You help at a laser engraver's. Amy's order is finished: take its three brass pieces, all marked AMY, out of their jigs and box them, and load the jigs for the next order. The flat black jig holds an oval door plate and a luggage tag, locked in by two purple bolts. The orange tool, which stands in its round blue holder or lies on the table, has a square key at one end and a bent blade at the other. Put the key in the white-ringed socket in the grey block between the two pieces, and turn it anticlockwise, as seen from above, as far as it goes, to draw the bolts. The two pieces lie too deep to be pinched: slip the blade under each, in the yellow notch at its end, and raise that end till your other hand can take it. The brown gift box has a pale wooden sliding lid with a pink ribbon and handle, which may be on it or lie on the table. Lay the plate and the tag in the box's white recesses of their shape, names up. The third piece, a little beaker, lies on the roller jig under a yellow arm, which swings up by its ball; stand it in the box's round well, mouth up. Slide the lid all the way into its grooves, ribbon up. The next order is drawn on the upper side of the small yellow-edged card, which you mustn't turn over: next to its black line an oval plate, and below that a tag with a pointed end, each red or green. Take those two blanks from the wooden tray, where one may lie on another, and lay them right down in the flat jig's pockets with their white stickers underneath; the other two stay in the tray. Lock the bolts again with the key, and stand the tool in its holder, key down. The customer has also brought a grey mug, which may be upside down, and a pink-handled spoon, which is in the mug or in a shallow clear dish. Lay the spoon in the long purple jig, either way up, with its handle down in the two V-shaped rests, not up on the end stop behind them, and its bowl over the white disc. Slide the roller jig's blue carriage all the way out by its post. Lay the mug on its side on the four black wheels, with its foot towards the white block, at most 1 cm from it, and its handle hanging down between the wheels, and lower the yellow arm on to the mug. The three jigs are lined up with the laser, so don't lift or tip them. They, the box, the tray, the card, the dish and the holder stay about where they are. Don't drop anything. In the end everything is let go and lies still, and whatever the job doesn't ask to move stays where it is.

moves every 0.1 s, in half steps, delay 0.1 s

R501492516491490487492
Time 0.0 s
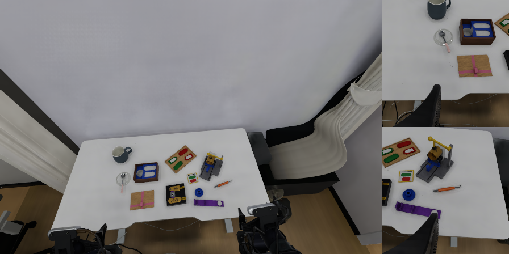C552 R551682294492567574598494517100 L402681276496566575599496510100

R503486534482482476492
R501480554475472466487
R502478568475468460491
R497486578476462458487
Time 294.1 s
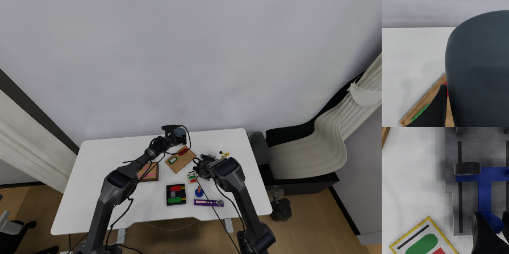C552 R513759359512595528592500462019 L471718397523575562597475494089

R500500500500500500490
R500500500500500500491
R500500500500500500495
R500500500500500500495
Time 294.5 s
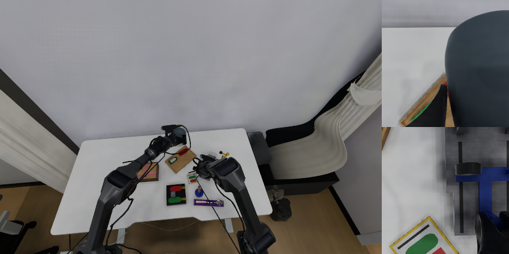C552 R513759359512595528592500462014 L471718397523575562597475494089

R500500500500500500495
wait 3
R495500492
R492500481
R490500475
R488502471
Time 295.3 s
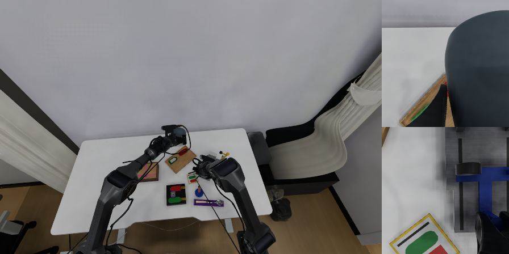C552 R513759358512595528592500462014 L471718397523575562597475494089

R492500481
R495500490
R497500494
R497500494
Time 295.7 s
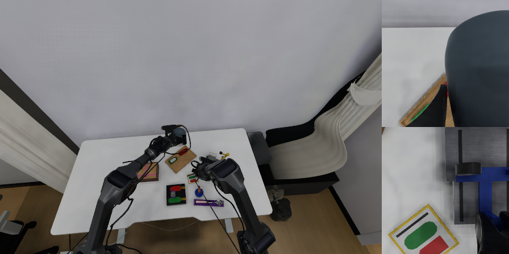C552 R512759355512595528592500462014 L471718397523575562597475494089

R497500494
R497500494
R496500496
R496500498
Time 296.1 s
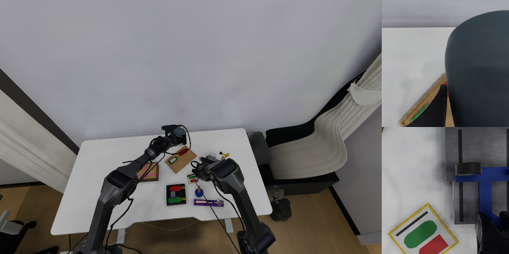C552 R512759355512595528592500462014 L471718397523575562597475494089

hold
hold
R498500500500500500521
R498500500500498500521
R500500500500500500512
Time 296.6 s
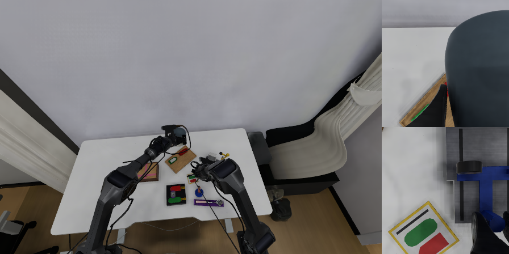C552 R511759355512595528592500462028 L471718397523575562597475494089

hold
R504500502
hold
R498474496
R495448488
R520424478498496500500
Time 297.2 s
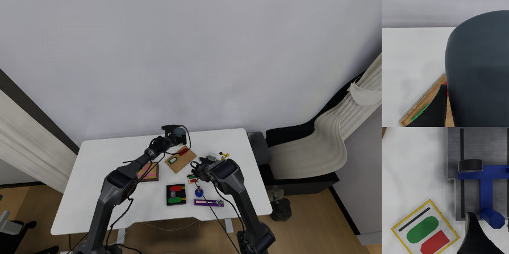C552 R511757354512595528592500462034 L471718397523575562597475494089

R543414468498490498500
R577412462496480498500 L526506480500508500490
R602414461496476498500 L552510460500516500490
R608420463496474498500 L582518435500526500490
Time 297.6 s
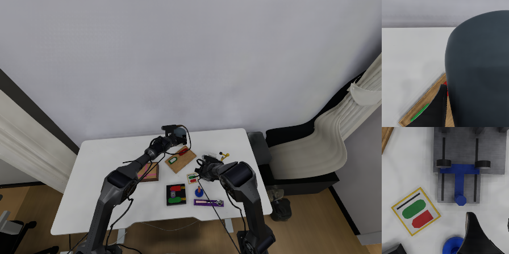C552 R515744350510595528594500466034 L472718396523575562597475494089

R599426466496474500500 L603526419500532500490
R589432469498474502500 L610532411500536500490
R583434471498476502500 L608532411500536500490
R581438471498478502500 L598530416500532500490
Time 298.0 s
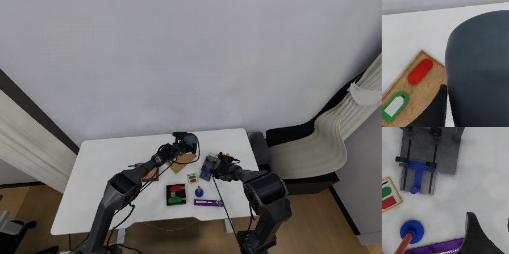C552 R535729343507596527598499480034 L489720383535574557594474476089

R581438471498478500500 L591526423500528500490
R579440469496478500500 L575522440500520500490
R579442469496476500500 L564524455498512500490
R564452475496480500500 L551528468498506502490
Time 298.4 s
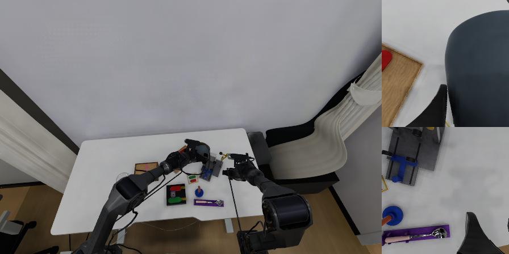C552 R549717338503596527600500490034 L505721372544573552588473462089

R550462480496484500500 L544530476
R527478490498490500500 L525528484
R514488501 L509526491
R505492508 L496524496497500506490
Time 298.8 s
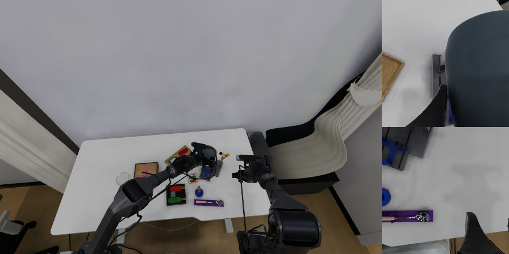C552 R556713334500597523600500498034 L513722368546573551587472461089

R503492510 L492522499497500506490
R503492510 L492522499497500506490
R503492510 L492520499
R503494510 L494514499
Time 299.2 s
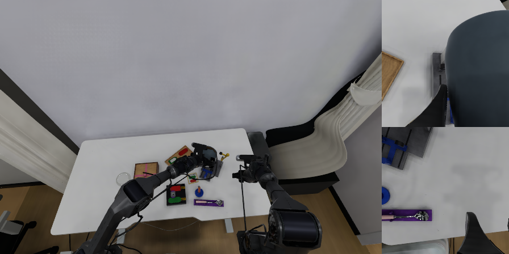C552 R557712334500597524600500499034 L513724368545574550588473460089

R501496508 L496506502
R502498504
hold
hold
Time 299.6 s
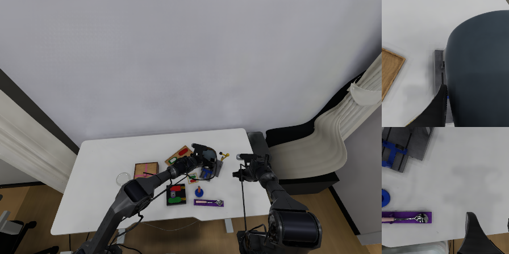C552 R557711335500597525600500499034 L512725368544574550588474461089

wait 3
L508508497
L516518495
L523526494500498498490
L527528490
L525526490
L523520494
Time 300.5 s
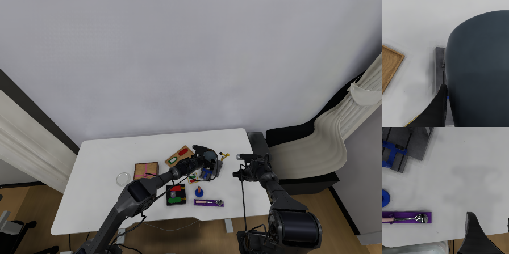C552 R557711335500597525600500499034 L513730367543575550589474463089

L518508498
L514500499
L512494497
L512492497
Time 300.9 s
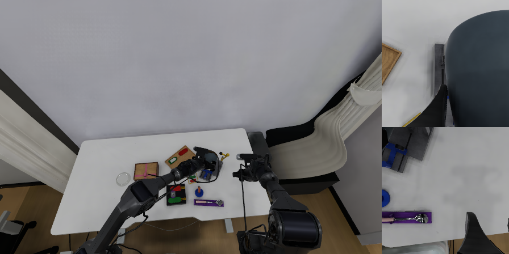C552 R557711335500597525600500499034 L514733367543575550589474463089

L512492497
L512492497
L510494497
L506496497
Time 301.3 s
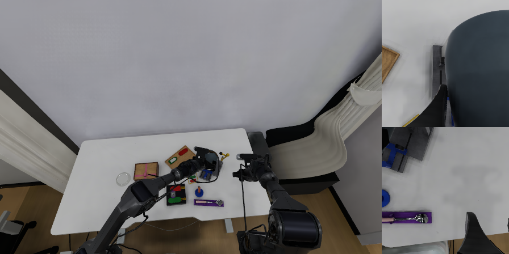C552 R557711335500597525600500499034 L515732367544574551589474462089

hold
hold
hold
hold
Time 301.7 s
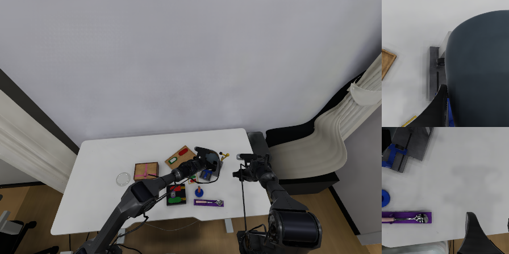C552 R557711335500597525600500499034 L516732367544574551588473462089

L498514504
L495526508
L497534510
L497540512
L497540512
L497536514
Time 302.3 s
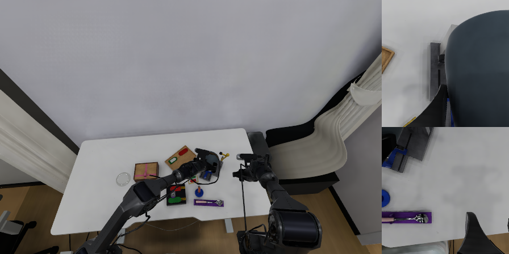C552 R557711335500597525600500499034 L516737367544574550588473461089

L497528512
L497520512
L497516512
L497514512
